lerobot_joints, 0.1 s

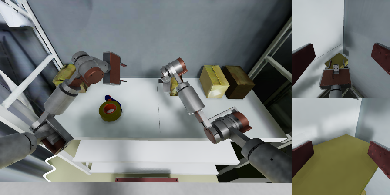R joints 154 -103 -112 -47 -13 79 -62, 738 -144 64, 64 -20 -74, 76 1 65, 84. L joints -130 -90 135 -104 -13 87 -136, 657 134 203, 63 -36 -69, 74 -1 68, 84. Torso joints 207. Base. Head 0 48. Camera 63 3 660, 67 0 -75, 0 -100 0
{"right_j1.pos": 153.5, "right_j2.pos": -103.1, "right_j3.pos": -112.3, "right_j4.pos": -47.2, "right_j5.pos": -13.3, "right_j6.pos": 78.6, "right_j7.pos": -61.8, "right_grip.pos": 100, "left_j1.pos": -129.9, "left_j2.pos": -89.6, "left_j3.pos": 135.2, "left_j4.pos": -104.1, "left_j5.pos": -13.1, "left_j6.pos": 87.2, "left_j7.pos": -135.5, "left_grip.pos": 100, "t1.pos": 207.2, "forward.pos": 0.0, "left.pos": 0.0, "turn_left.pos": 0.0, "pan.pos": 0.0, "tilt.pos": 48.0}

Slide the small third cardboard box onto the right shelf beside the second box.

{"right_j1.pos": 153.1, "right_j2.pos": -98.7, "right_j3.pos": -111.5, "right_j4.pos": -49.3, "right_j5.pos": -10.7, "right_j6.pos": 78.3, "right_j7.pos": -64.6, "right_grip.pos": 100, "left_j1.pos": -129.9, "left_j2.pos": -89.6, "left_j3.pos": 135.2, "left_j4.pos": -104.1, "left_j5.pos": -13.1, "left_j6.pos": 87.2, "left_j7.pos": -135.5, "left_grip.pos": 100, "t1.pos": 207.2, "forward.pos": 0.0, "left.pos": 0.0, "turn_left.pos": 0.0, "pan.pos": 0.0, "tilt.pos": 47.9}
